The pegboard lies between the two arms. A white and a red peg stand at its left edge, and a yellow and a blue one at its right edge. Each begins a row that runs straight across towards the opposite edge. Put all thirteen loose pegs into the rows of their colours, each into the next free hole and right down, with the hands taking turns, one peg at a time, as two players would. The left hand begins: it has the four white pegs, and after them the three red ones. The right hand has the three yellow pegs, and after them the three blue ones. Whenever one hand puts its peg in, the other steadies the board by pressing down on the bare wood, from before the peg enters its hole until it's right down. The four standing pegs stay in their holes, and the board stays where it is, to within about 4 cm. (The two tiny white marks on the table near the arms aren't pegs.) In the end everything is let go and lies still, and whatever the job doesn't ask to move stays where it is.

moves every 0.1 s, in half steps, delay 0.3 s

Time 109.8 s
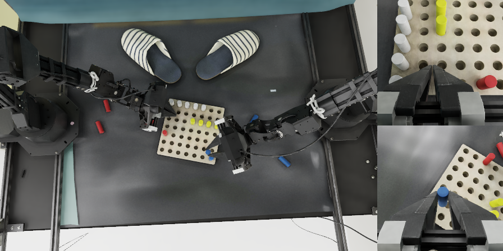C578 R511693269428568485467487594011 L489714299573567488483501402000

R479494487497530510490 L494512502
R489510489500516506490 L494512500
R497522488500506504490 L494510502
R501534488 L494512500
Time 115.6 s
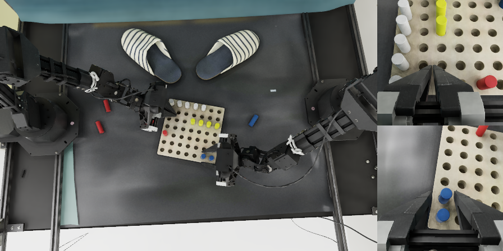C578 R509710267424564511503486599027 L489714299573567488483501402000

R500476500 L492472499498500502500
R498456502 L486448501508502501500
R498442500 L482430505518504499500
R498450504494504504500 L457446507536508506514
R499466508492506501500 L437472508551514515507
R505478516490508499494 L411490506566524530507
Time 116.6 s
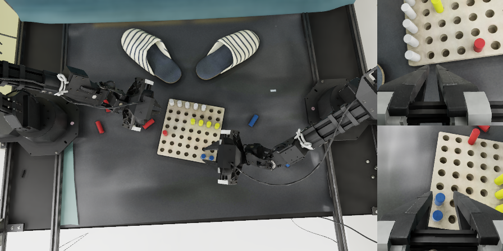C578 R510702269425566511505488599024 L474706302562578507469532411009

R516494527486514495494 L377500514553536576506
R511498523490512497493 L381502515543534585509
R507502514494508498495 L387500513536532590506
R503514508496504500495 L413506511525522580507
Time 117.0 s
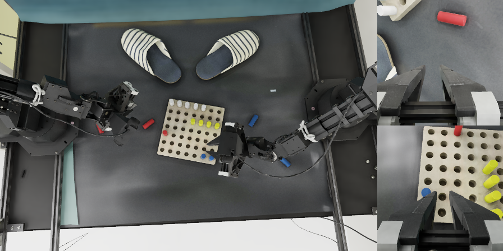C578 R513702275429569513513495599014 L452705306535589530434546440019

R502524504 L434514506518516569505
R502536504500500500496 L466524504509508543500
R504544502 L484528501507504522500
R502534504 L498524500503502508500
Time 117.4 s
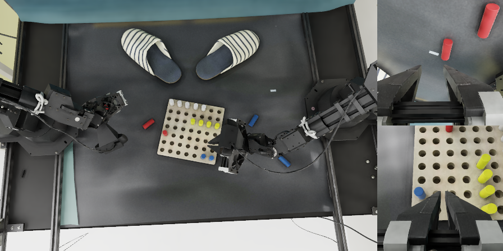C578 R514703277430570513517499598003 L432704309495589545408513463028

R504526502 L504516500
R502514502 L502508500
R504508502
R502504504
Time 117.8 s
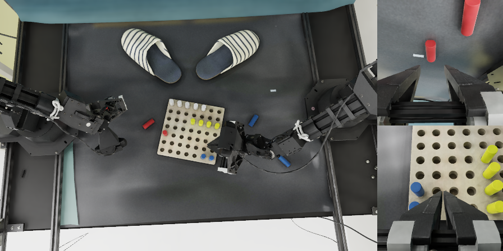C578 R514709277430570512517499599000 L429708310483586548406501466030

R504506504
R504506504
R504506504
R502504502
R502502500
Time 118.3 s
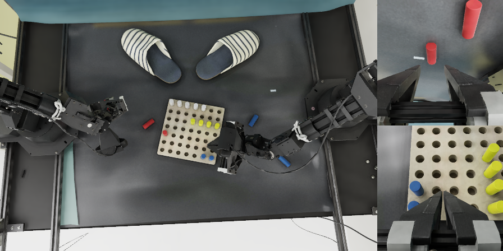C578 R514710277430570512516499599000 L429709309483586548406501466030

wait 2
L504512502
L504526502
L504534502
L500534504500502500500
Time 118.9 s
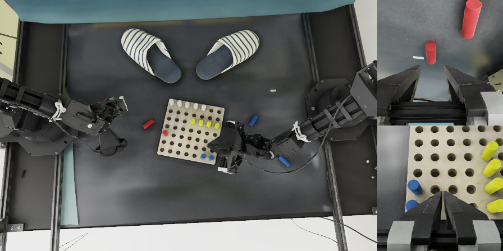C578 R514710277430570513517499599000 L429709310483586549406500466030

L496528504
L494522504
L494516502
L496512502
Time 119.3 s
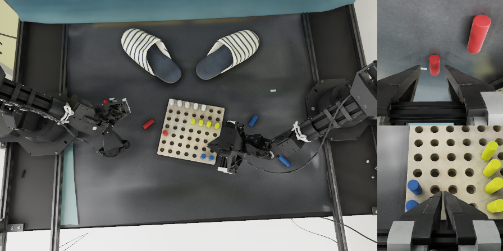C578 R514710277430570513517499599000 L430714310484586549406501467030

L494508502500500502494
L494504504500500502494
L494502504
L494502502
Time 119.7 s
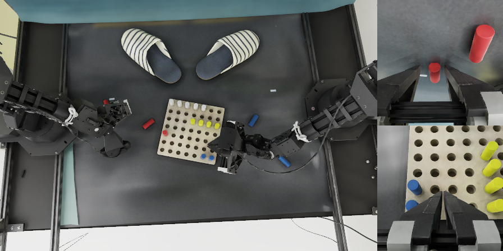C578 R514710277430570513517499599000 L430716310484586549406501467029

L494502502
L496502502
L494502502500500500494
L496502502500498500494
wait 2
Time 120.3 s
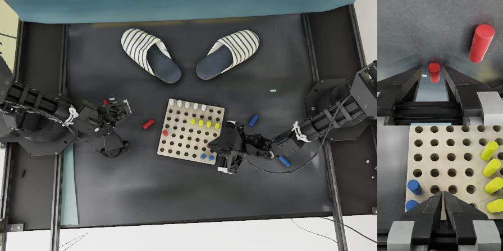C578 R514710277430570513517499599000 L430716310484585549405501467024

hold
hold
L498502500498500500481
L498502500498498500481
L496504500500500500490
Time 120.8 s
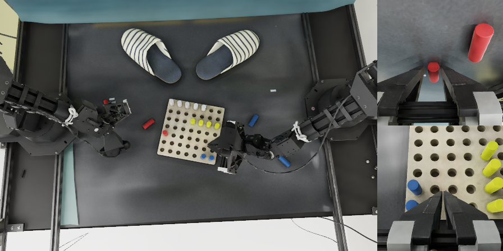C578 R514710277430570513517499599000 L430716310484585550405501467020

L498502500500498500490
L500502500498500500490
L498478500498502496490
L500452500499502490490
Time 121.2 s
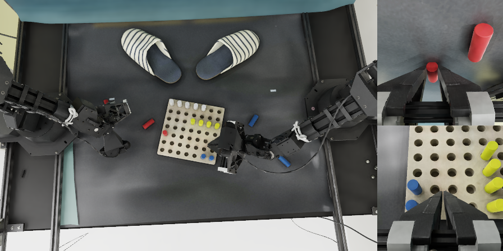C578 R514710277430570513517499599000 L430716310484585550406501467012

R500502500 L512416495494496472490
L523396491487490457490
R500504500 L545398481476480438490
R502506500 L562406474466470428490
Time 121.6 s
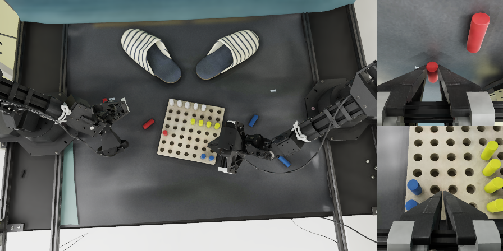C578 R514710277430570513517499599000 L430712310488586549406505467012

R502508500 L588440466455460423490
R500508500 L611466457447452422490
R500508500 L625482454442450428490
R500510500 L629484452440452434490
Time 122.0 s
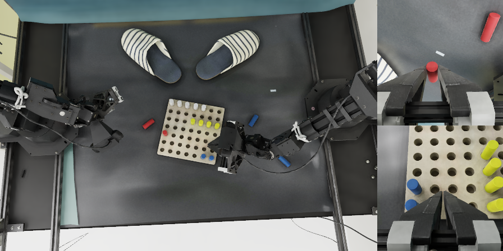C578 R514711277430570513517499599000 L437698306515592535418531453012

R500508500 L633484452438456438490
R502510500 L633482452436456442490
R502508500 L633480456435458446490
R500506500 L631480456435458448490
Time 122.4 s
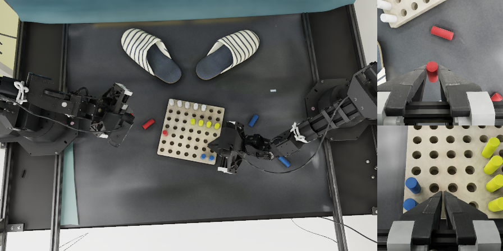C578 R514712277430570513517499599000 L457698296545588513452536420012

R500506500 L616480465443464456490
R500506500 L602478468450472463490
R500506502 L576482475468484472490
R502506500 L557484480477490477490
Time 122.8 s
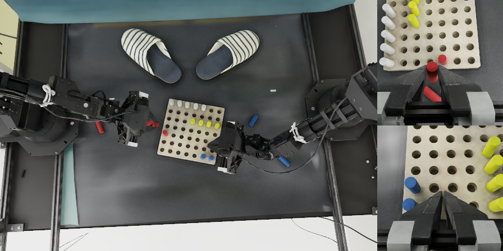C578 R514712277429570513517499599000 L478698286568573497484510402012

R502506498 L533498488487494485490
R502506498 L518512493495498490490
R502506500 L506528496499500492490
R502506500 L498538500500500494490
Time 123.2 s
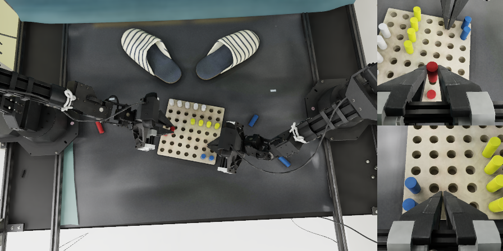C578 R514712277429570513517499599000 L489699283578563492497492400012

R502506500 L498530498
R502506500 L500520500
R504506500 L502506498
R502506500 L504496498
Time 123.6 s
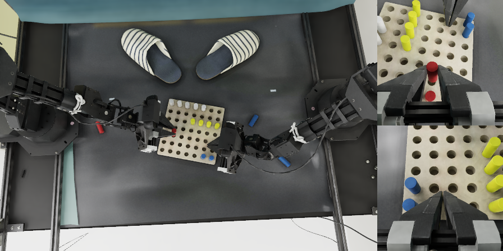C578 R514712277429569513517499599000 L489705282579561492498490401012

R502506500 L504492498
R504506500 L504490498
R502506500 L506490496
R502506500 L506490498
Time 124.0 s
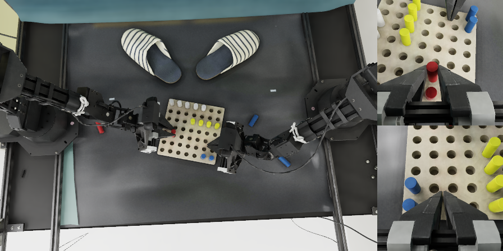C578 R514712277429569513517499599000 L489708283579560492498490401012

R504506500 L506490498
R502504500 L504492498
R502506500 L504492498
R504508500 L504492498
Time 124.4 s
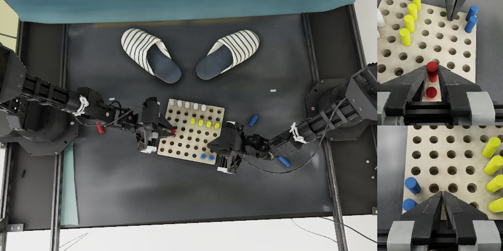C578 R514712277429569513517499599000 L489708283579560492498490400012

R504506500 L504494500
R502506500
R502504500 L502496500
R502506498 L504496500
R504506500
R502506500
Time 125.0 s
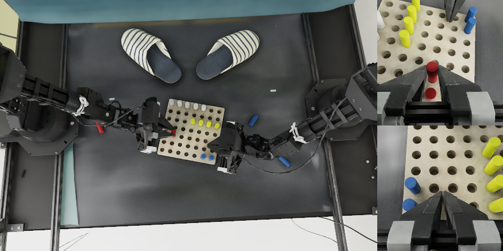C578 R514712277429569513517499599000 L489707282580560492497490400012

R502506500 L500504500
R502506500 L498510498500502502490
R502506500 L496514500500500504490
R502506500 L494520502500500506490
R502504500 L494520502500500506490
R502506500 L496516502
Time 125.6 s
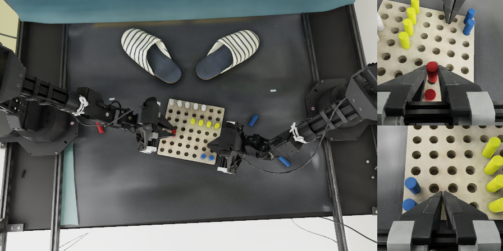C578 R514712277429569513517499599000 L489707282580559492496491400012

R502504500 L496514500
R502506500 L496510502
R502506500 L498510504
R502506500 L498510504
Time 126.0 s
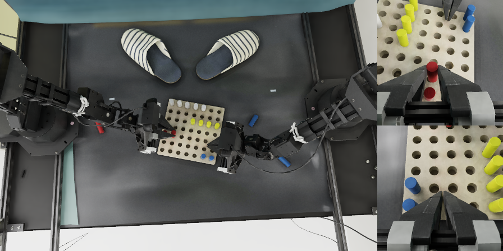C578 R514712277429569513517499599000 L489708282580560491496491400012

R502504500 L498508502
R502506500 L500504502
R502506500
R502506500
R502504500
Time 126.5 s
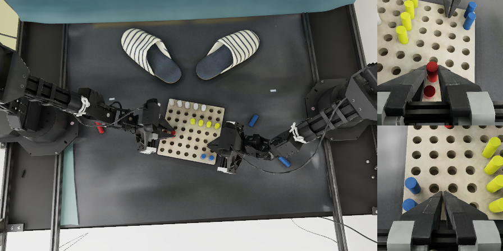C578 R514712277429569513517499599000 L489709282579561491496491401012

R502506500
R502506500
R502504500
R502504500
R502506500
R502506500
R502506500
R502506502
R504506500 L500504506502498500490
R504506500 L499508510504496500490
R504506500 L499512510
R502506502 L498514506
R502506500 L496512500500500502490
R502506500 L496512496498502502490
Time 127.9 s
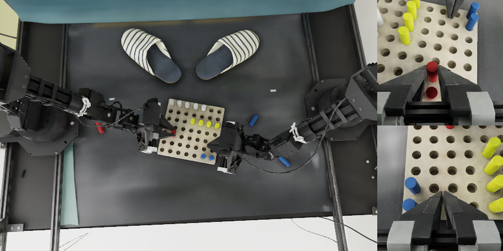C578 R514712277429569513517499599000 L489710283579561493497491400012

R502506498 L496508496
R502504500 L498504496
R502506498 L496502498
R502504498 L496502498
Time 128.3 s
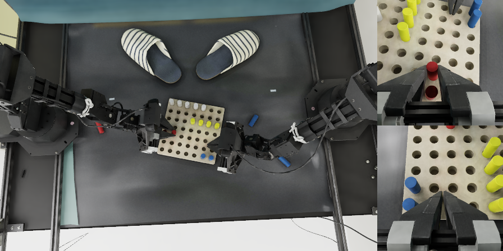C578 R514712277429569513517499599000 L489712283579561492497491400012

R502506500 L498502496
R502504500 L498502498
R502504500 L496502498
R502504500 L496502498
R502504500
R502506500 L498502498
R502504498 L496502498
R502504500
R502506500
R502504500
R502504500
R502506500
R502506500 L500500498500500500518
L498502500500498500518
L500500500500500500514
L504494498
R502504500 L506494498
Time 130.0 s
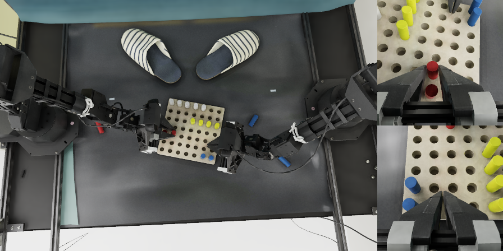C578 R514712277429569513517499599000 L488712283578562492498491400021

R502504498 L506494500
R502504500 L506494500
R502484500 L504482500
R502462500 L504472500
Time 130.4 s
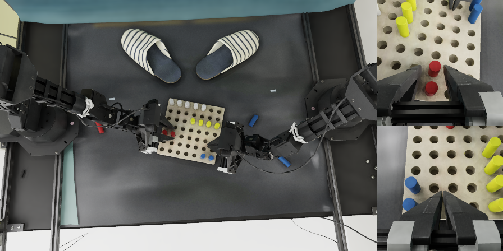C578 R514712277429569513517499599000 L488713283578562492497491400028

R508440495488500501500 L504456500
R514420493478500505500 L504446500
R541438491456498497514 L506454504
R561462488440498490507 L505468508500504498500
R589482486426502471506 L505482520504508500495
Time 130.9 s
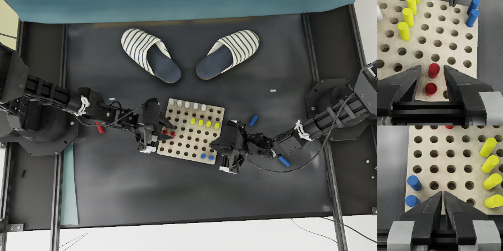C578 R516708277431572511517501599000 L488709283578563492497491400028

R607488481420502459500 L506488532508510503495
R590484474430504464508 L506490538510512503491
R575490485452506461506 L506490528508508501494
R547496493482498473500 L507490516506504498500
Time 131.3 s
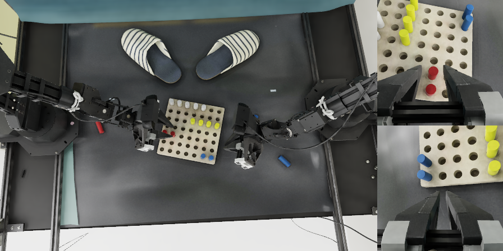C578 R529704274440578483520536591007 L487705283576564489494491401025

R568496494474498460500 L507490520506506498500
R597496488470502436507 L506490526508508501494
R619496485468508412507 L504490536512510503494
R619498485490500403509 L504492530510508503493
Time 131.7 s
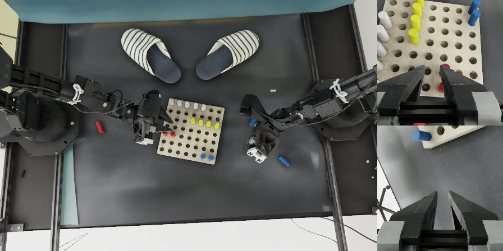C578 R542704271457581461536555575013 L487705287574566488488495401019

R609494485504494402506 L507494520508506501495
R587504489517488419508 L507508512504502498495
R569512490522482435505 L507520510
R539522492516484463500 L505534508500498500496
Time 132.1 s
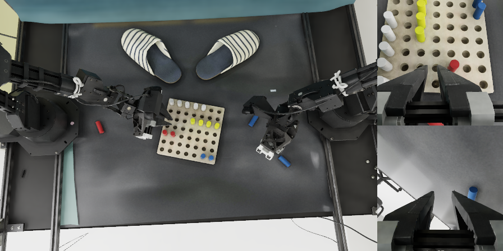C578 R564705268501586450567537564023 L486705291572568487483499402009

R518526493509490483500 L503538508
R502522494502494494500 L501532508
R496514494 L501522508
R494506494 L499514508
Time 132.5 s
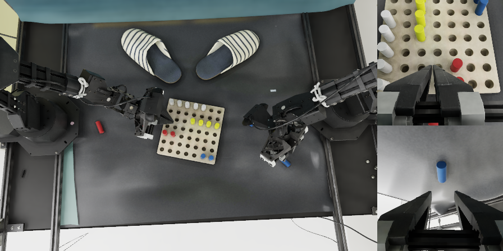C578 R576709268536584460571504571028 L487709291572568486480501402000

R492500494 L499508508
R492498494 L498504506
R492496494 L497504508
R492496494 L497504508
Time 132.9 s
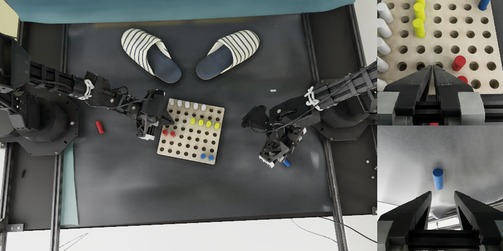C578 R577712268538584462570501571028 L487712291572568486481500402000

R496496494 L499504508
R498498496 L498504506
L498502504
hold
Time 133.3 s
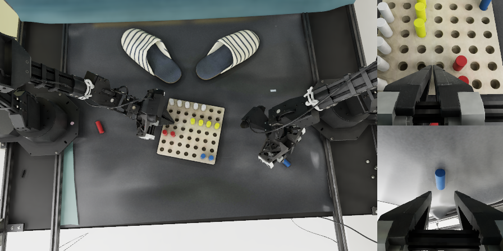C578 R576711268538584461570502572028 L487712292572568487481500402000

hold
hold
hold
hold
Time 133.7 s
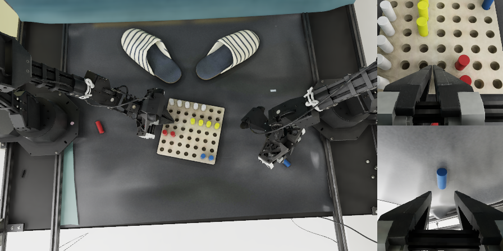C578 R576711267537584461569502572028 L487712292572568487482500402000

R502512496
R504526494496500498500
R504534494
R506536498
R508530501
R508526503
R508520504
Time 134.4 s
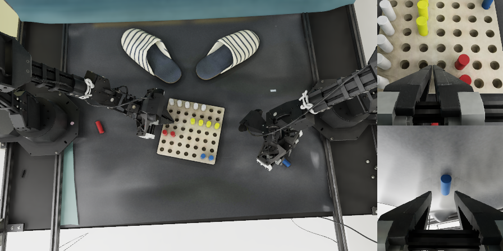C578 R575715266538583460569504573028 L487713292572568487482500402000

R510514505
R510508505500500498494
R510504505500500498494
R510504505
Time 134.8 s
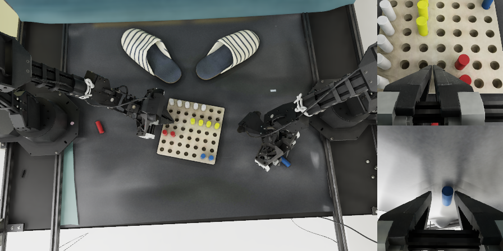C578 R575719266538583460569504572028 L487713292572568487482500402000

R512504505
R510504505
R508504504
R508504504502500498494
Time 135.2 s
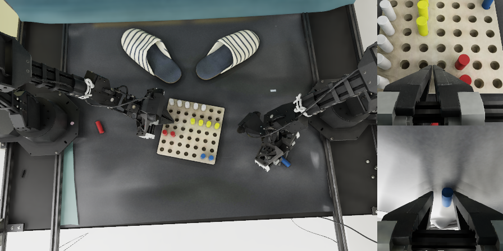C578 R575719265538583459569504572023 L487713292572568487482500402000

R508502504502500498494
R504502504
R504504502
R504502502
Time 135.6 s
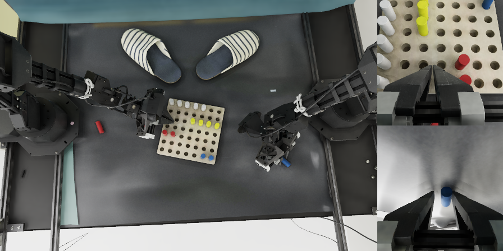C578 R576719266538583459569504572020 L487713292572568487482500402000

R504502502
R504502502500502500481
R504502502500500500481
R504500504502500500489
R502498504502502500489
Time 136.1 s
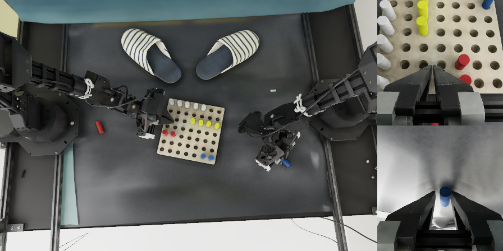C578 R576719266538583459569504572015 L487713292572568487482500402000

R502500504502502500489
R502474504500502502490
R502448502
R484416501489504519490 L500502500
R466396502482506537490
R426396503476506569490 L500504500
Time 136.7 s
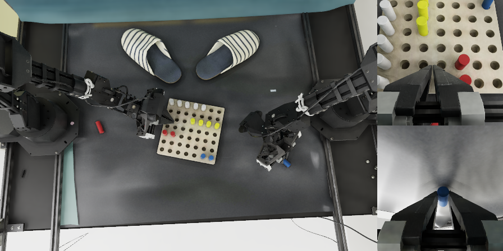C578 R577717266538583459569504572011 L487713292572568487482500402000

R393406505472506592490 L500506500
R359442507485498609490 L498506500
R339470510503496616490 L498508500
R331488509529492610490 L498510502
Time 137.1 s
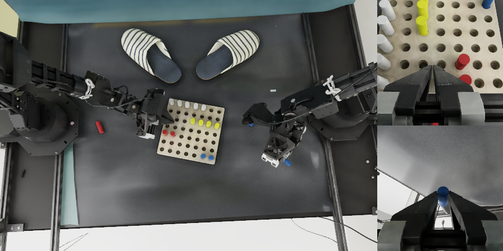C578 R568701265514585450563532571011 L487713292572568487482500402000

R329492509548492603490 L498510500
R333498505568488591490 L498508500
R385492507547500555490 L498508500
R442488502520502525490 L496506500
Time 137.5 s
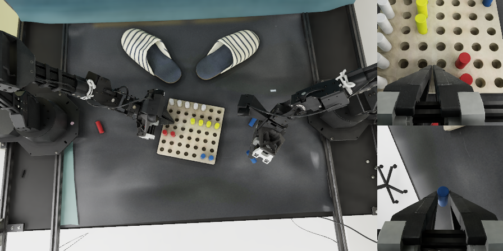C578 R540696267460579453523558578011 L487714292572568487482500402000

R476486500503502510490 L496506502
R484484501500502506490 L496506500
R486486499 L496506500
R486486499 L494506502
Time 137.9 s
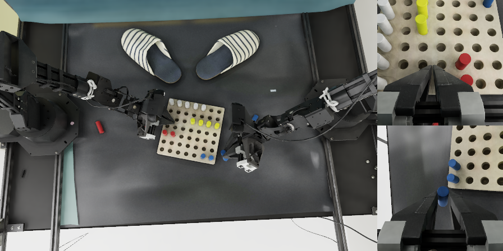C578 R524696268438573470505541591011 L487714292573567487482500402000

R490490499 L496506502
R494492500 L496506500
R496496502 L498504500
L496506502
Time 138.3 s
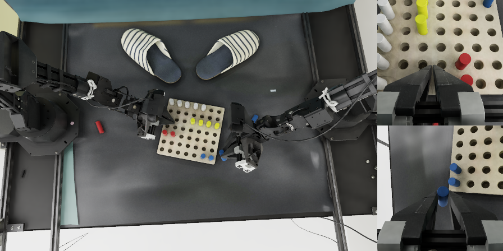C578 R522695268437572471505542591011 L487714292573567487482500402000

L496506500
L496506500
L496506502
L496506500
R490498501508498506490 L496506500
R478500501513498511490 L496506502
R452500501529500520490 L496506500
R436500496542500527490 L494506500
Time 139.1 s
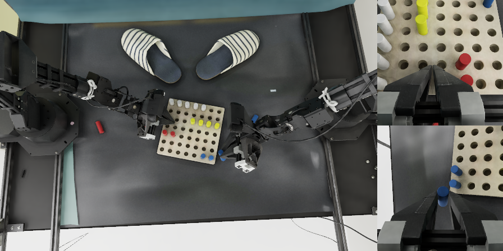C578 R521694268436571471505541591011 L487714292573567487482500402000

R426500495551506525490 L496506500
R424500495553508521490 L496506500
R434502498547512513490 L498504500
R446504499540512509490 L496506500
